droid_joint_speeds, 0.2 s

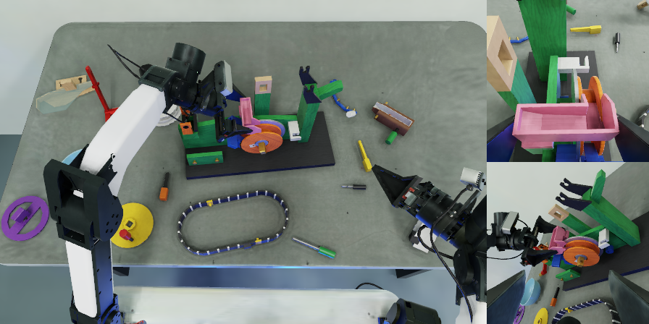R joints -17 38 38 -21 -55 36, 253 -232 266, 75 62 -24, 21 -57 -79, 69. L joints -21 120 109 -49 44 52, 435 17 169, 8 -77 -63, -99 -11 0, 77. Camera -2 7 851, 43 2 -90, 2 -100 -1

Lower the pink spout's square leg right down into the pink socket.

[-0.17, -0.01, 0.12, -0.62, 0.10, -0.43, 0.21, -0.01, 0.04, 0.09, -0.10, -0.03, 0.01, 0.01]
